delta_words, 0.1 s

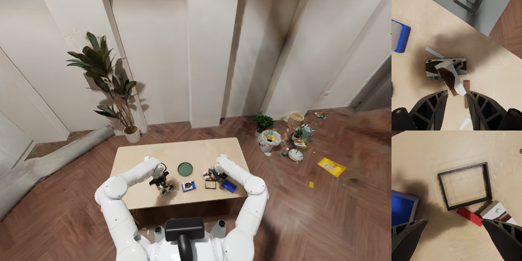R 160 1189 604, -8 100 6, -95 -9 30, 74. L -257 1132 525, 0 100 0, -80 0 -61, 24. Camera 1257, 0 73 68, 100 0 0

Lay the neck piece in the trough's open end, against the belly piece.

R left 18 up 2 away 9 tipnear 1 cw 9 tipright 1 open 1 L close 1
